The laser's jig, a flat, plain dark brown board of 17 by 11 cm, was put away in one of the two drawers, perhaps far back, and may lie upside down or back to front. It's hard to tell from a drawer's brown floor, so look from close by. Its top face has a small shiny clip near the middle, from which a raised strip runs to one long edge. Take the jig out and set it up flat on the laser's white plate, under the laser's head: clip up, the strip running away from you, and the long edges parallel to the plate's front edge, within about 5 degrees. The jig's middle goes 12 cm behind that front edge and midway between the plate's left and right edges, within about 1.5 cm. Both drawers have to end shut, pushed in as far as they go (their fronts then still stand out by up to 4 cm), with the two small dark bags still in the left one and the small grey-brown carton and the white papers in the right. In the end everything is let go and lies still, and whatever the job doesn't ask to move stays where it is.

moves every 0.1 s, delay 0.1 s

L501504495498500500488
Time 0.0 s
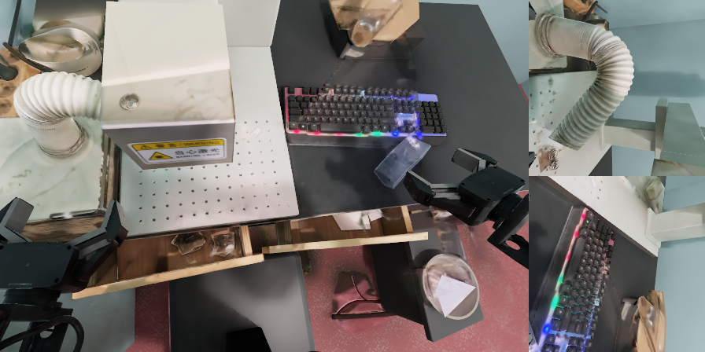C572 R582592289465556575591500542107e596561164 L447591269499525597600498501107e453550134

L503507491496499500488
Re514489498 L504509488494499500490e478484495
Re518485498 L504509488494499500500e470483495
R502502498 L507510487494501500500
L506509487494500500500
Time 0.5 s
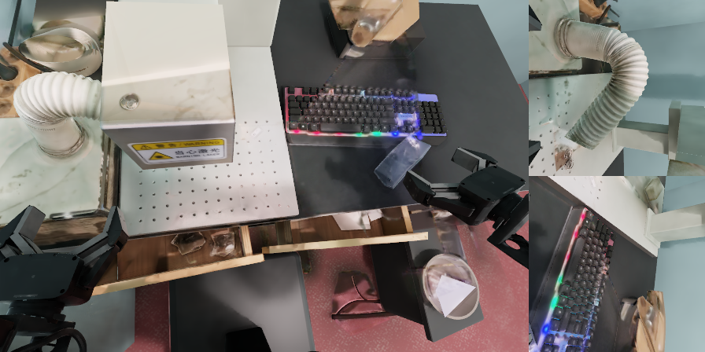C572 R582592288465556575591500542107e600558163 L448596264497533594600499503095e447545132

Re516486499 L505509488494500500500e480486498
Re520482499 L504506491496500500500e475489501
R501502498 L506507491496501500487
L505509490495500499487
L504510489494500500490
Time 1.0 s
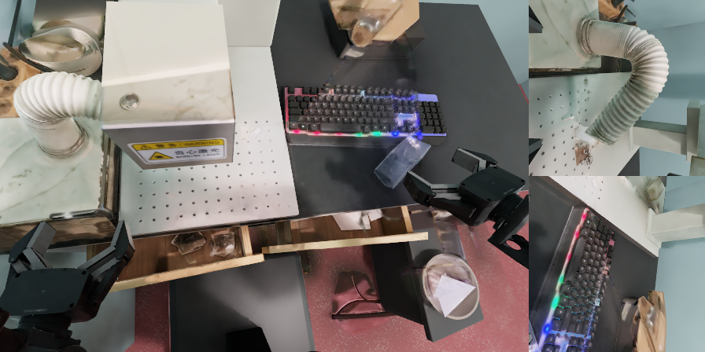C572 R582592288465556575591500542107e603554163 L450600258497541591600499504085e441540131

Re517484501 L504510489494499500500e489491500
Re519482501 L505510489494499500500e487492501
R500502499 L506510488494500499500
L505509489494500499500
L504511491494500500487
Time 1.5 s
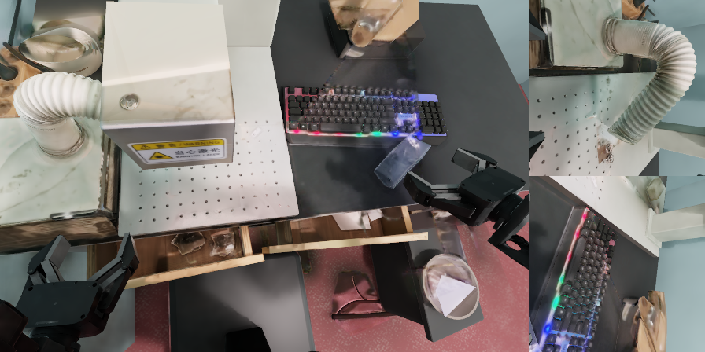C572 R582592288465557575591500542107e607551163 L451605253495550586600500506083e438537131

Re512488502 L504512493494499500487
Re513486502 L504512494493499499491
R501502498 L503511496493499499500e495505503
R500500500 L502511496494499499500e495506503
L504511496495500499500
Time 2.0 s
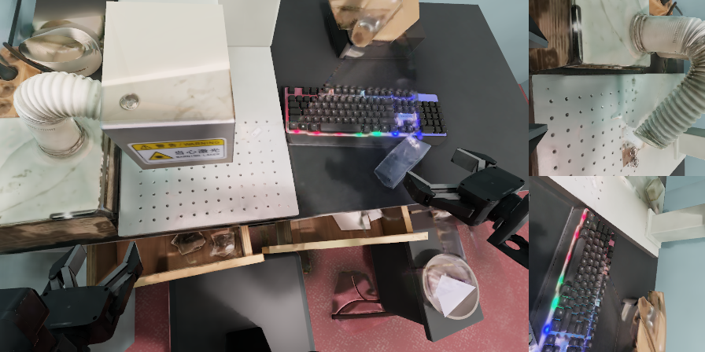C572 R582592288465556575591500542107e610548164 L452612249494561579600499507071e438538131

L503512497494499500487
Re509490502 L502513498494499500488
Re509490502 L502512500494499499491
L502513500494499499500
L502512501494499499500
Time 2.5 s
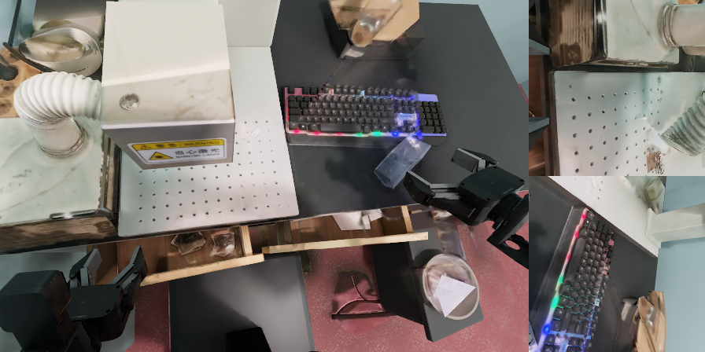C572 R582592289465556575591500542107e612546164 L454619247494570571600500509059e438543133

L502511500495499499500e497514506
L501511501495498499487e496514507
L502514499494499499487
Re507492501 L502513500494499500491
Re507492502 L502514499494499500500
